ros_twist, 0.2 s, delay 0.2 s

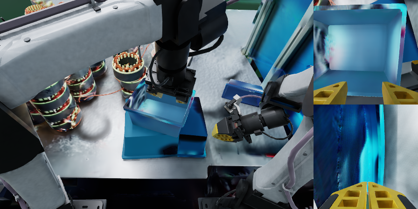R 214 -202 58, 5 79 -61, -10 -61 -79, 0. L 222 -43 232, 24 -5 -97, -34 -94 -3, 37. Camera -81 -1 569, 63 -2 -77, -2 -100 1

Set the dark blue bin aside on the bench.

right_twist: {linear: {x: 0.001, y: 0.000, z: 0.002}, angular: {x: -0.01, y: 0.01, z: 0.00}}
right_gripper: {position: 0.000}
left_twist: {linear: {x: 0.000, y: 0.008, z: 0.006}, angular: {x: -0.01, y: -0.01, z: 0.02}}
left_gripper: {position: 0.036}
